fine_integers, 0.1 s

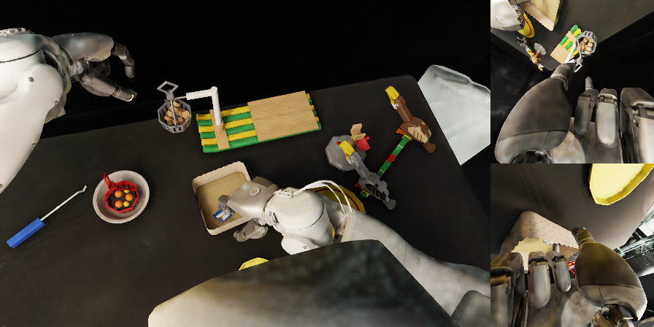R 380 18 41, -4 25 -97, -98 -19 -1, 42, tips -58 -64 202, -54 -116 202, -28 -75 100, -8 -78 94, 10 -86 82. L 613 168 273, 3 -30 -95, 100 3 2, 35, tips -49 74 196, -47 118 196, -26 77 97, -6 80 93, 13 86 84. Camera 180 34 788, 41 -8 -91, -20 -98 0
37987,1831,4121,-22831,18878,2848,4225,-5798,-6412,20168,-5436,-11613,20171,-2832,-7472,9959,-836,-7800,9369,989,-8587,8179,61320,16795,27317,20201,20692,-2953,3503,-4863,7379,19619,-4681,11775,19629,-2587,7718,9731,-558,7953,9314,1320,8626,8391

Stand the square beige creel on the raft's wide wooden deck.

37985,1853,4127,-22800,18885,2825,4090,-5807,-6445,20163,-5400,-11536,20156,-2832,-7473,9959,-843,-7809,9358,989,-8588,8178,61336,16804,27334,20202,20707,-2967,3793,-4863,7385,19618,-4679,11769,19627,-2587,7718,9730,-559,7954,9313,1316,8633,8385
